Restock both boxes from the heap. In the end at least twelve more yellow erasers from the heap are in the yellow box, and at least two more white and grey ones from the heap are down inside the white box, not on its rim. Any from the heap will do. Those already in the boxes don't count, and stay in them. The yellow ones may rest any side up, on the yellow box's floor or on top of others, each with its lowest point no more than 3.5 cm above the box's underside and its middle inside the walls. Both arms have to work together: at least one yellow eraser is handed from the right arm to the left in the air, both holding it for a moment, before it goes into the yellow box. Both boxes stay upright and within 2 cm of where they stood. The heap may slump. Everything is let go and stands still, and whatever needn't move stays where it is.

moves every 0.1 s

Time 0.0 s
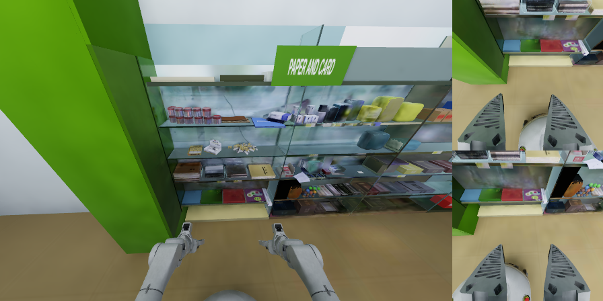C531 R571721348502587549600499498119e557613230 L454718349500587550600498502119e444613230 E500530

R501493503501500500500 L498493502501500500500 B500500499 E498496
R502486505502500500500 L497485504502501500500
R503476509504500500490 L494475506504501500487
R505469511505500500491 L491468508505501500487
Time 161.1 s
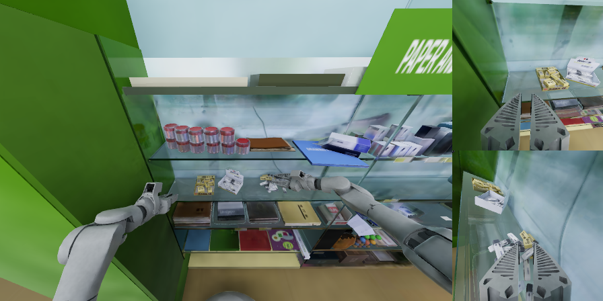C529 R577645416442548566549456575038e606585279 L429631372508557582600499491025e425602224 E500530

R484505516502499506500
R486503515502499504500
R488501514
R490500511
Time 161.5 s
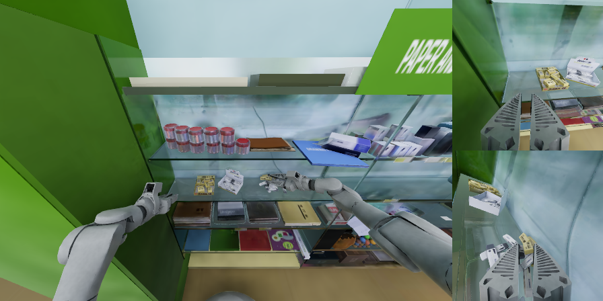C529 R572648421440545566550457575038e596585290 L429631372508557582600499491025e425602224 E500530

R492499509
R495498506501500500477
R497497503500500500477
R499498501500500500489
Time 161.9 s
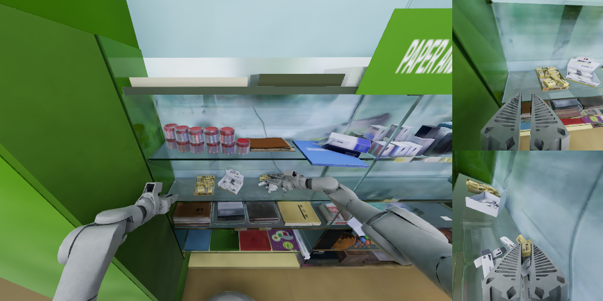C529 R569648423439544566550457575023e593584292 L429631372508557582600499491025e425602224 E500530

R502499500500500500492e498498504
R502499501500500500492e497498504
R500499501501500501492
R499497501
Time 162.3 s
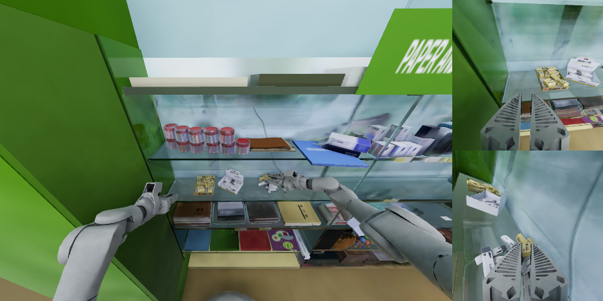C529 R570649423439545566550457575023e593584293 L429631372508557582600499491025e425602224 E500530

R500497501e501500500
R500498501
R503501500
hold
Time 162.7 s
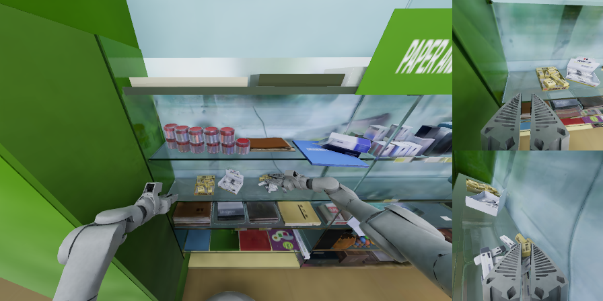C529 R570648423439544566550457575023e593584293 L429631372508557582600499491025e425602224 E500530

hold
hold
R500493498
R502487496501500502490
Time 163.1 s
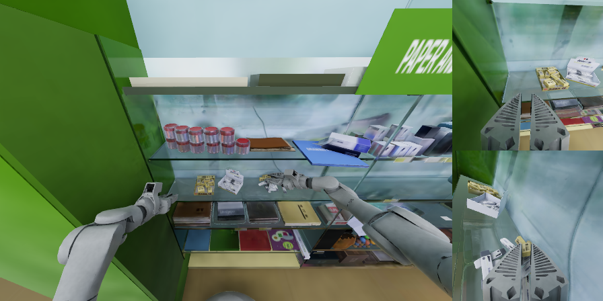C529 R569645423438543566550456575022e595584290 L429631372508557582600499491025e425602224 E500530

R504487493500505503490
R502494492498506502490
R496497484496507501490
R493498482493513503490
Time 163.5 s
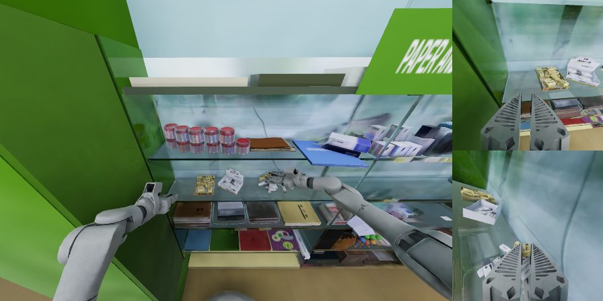C529 R569640421442541570557458571022e603587278 L429631372508557582600499491025e425602224 E500530

R487503478490517503490
R483510473488517503490
R482508474489517504490
R482507476490518505490
